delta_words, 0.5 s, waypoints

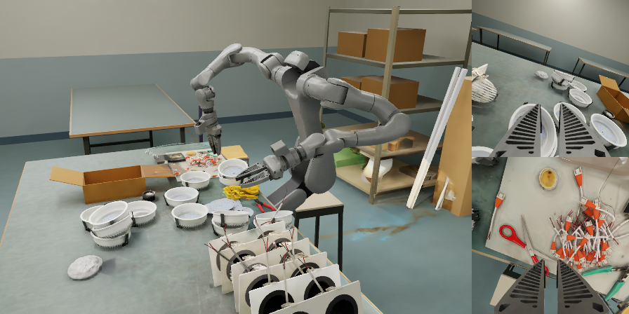R -104 748 2126, 16 98 13, -67 1 74, 23. L 21 627 1447, -89 33 -31, -41 -30 86, 35. Camera 823, 0 34 94, 100 0 0

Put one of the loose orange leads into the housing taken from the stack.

R down 10 away 4 tipaway 0 open 1 L left 1 cw 1 open 1
